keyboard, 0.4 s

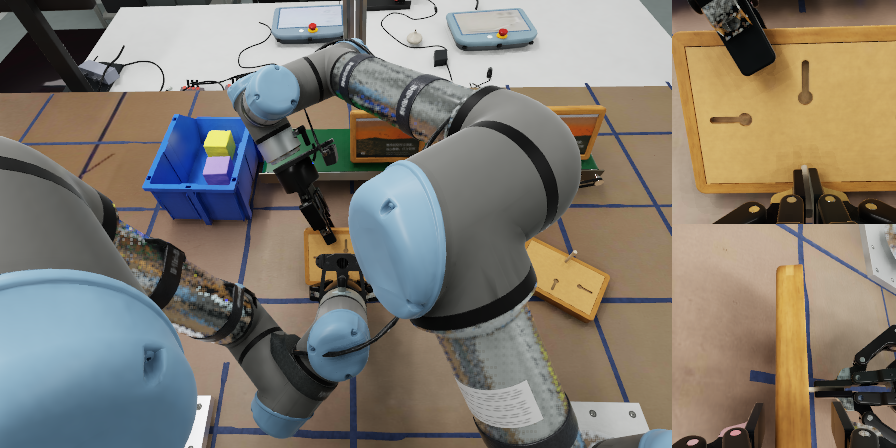R -36 650 413, 44 69 -58, -2 -63 -78, 48. L -8 698 332, 2 74 67, 100 0 -3, 7. Camera 746, -3 83 56, 100 4 0

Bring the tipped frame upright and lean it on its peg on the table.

R> r1 x40 L> x7
